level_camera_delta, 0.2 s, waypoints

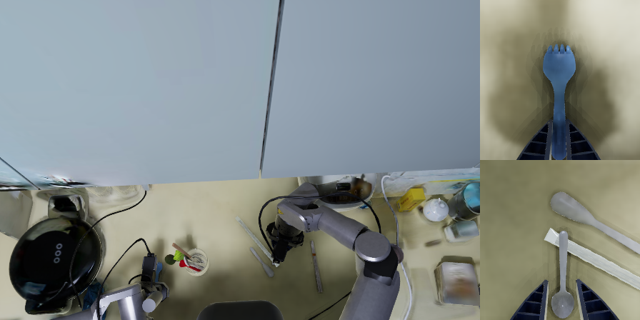R 142 1261 304, -10 96 -25, -93 0 36, 24. L -283 1289 184, 0 94 35, 100 0 -1, 11. Camera 1315, 0 89 46, 100 0 0

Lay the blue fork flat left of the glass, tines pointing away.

R500500500500500500499 L500507501500500500489
